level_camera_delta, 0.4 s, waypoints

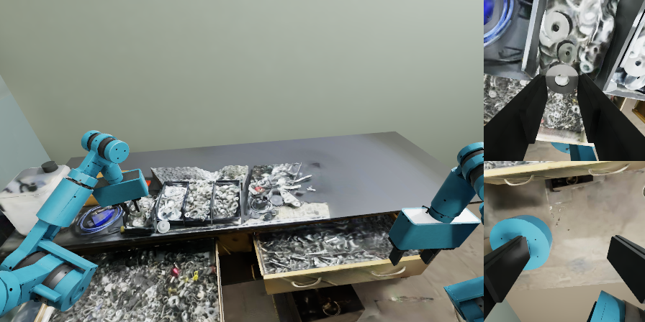R 413 525 323, 1 100 -1, 100 -1 4, 72. L -377 593 549, 0 99 14, 94 -5 34, 27. Base. Camera 707, 0 58 81, 100 0 0

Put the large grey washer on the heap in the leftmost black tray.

R500500500500500500500 L517502593504529505499 B500500500
